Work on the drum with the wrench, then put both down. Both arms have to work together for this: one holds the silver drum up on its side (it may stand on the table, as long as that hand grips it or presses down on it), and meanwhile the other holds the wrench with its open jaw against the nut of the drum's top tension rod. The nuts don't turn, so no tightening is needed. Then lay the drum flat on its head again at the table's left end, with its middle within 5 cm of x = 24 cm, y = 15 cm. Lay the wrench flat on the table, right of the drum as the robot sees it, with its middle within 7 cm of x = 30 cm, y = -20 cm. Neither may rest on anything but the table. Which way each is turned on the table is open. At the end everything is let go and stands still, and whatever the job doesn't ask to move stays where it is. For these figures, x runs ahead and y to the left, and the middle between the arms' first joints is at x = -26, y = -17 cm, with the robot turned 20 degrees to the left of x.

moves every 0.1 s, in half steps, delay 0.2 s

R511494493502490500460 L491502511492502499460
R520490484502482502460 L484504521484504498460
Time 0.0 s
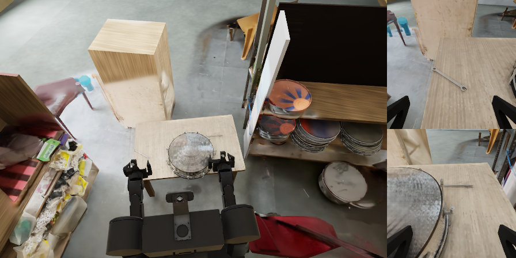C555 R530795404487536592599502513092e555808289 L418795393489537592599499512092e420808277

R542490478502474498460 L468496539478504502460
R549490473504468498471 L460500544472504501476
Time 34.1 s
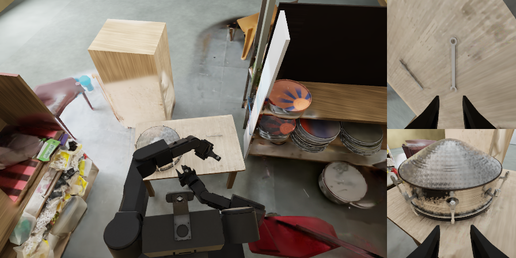C555 R473803388442526577580499560035e573794328 L515801412523591535446542427028e436737371

hold
hold
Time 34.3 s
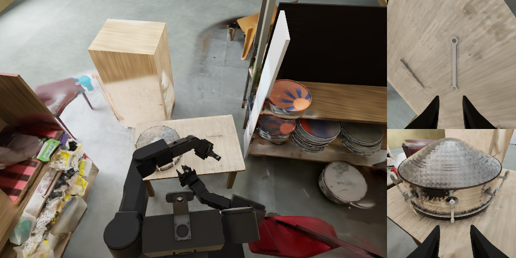C555 R473803388442526577580499560035e573794328 L515801412524591535446542428028e436737371

hold
hold
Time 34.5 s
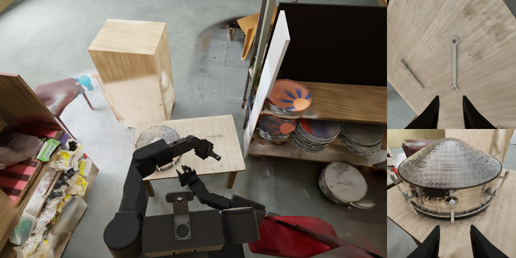C555 R473803388442526577580499560035e573794328 L515801412524591535446542428028e436737371

hold
hold
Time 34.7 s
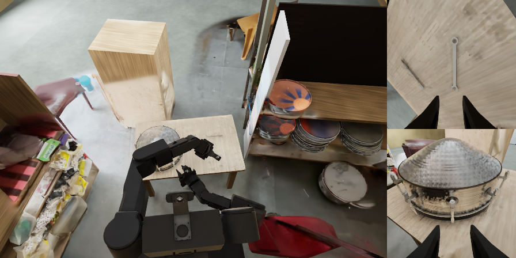C555 R473803388442526577580499560035e573794328 L515800412524591535446542428028e436737371

hold
hold
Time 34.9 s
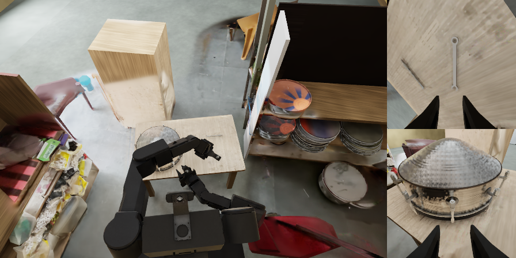C555 R473803388442526577580499560035e573794328 L515800412524591535446542428028e436737371

hold
hold
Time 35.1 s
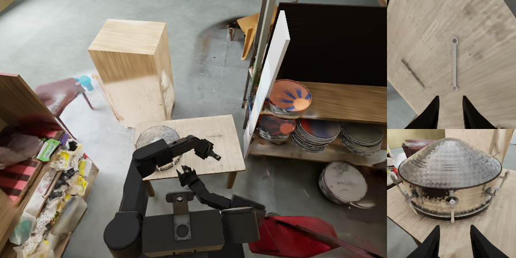C555 R473803388442526577580499560035e573794328 L515800412524591535446542428028e436737371

hold
hold
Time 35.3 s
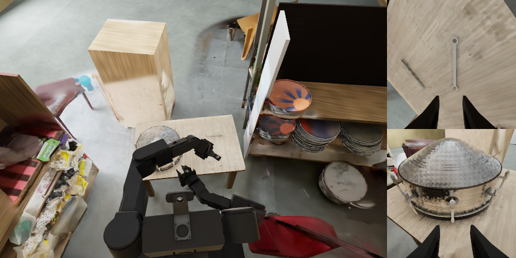C555 R473803388442526577580499560035e573794328 L515800412524591535446542428028e436737371

done
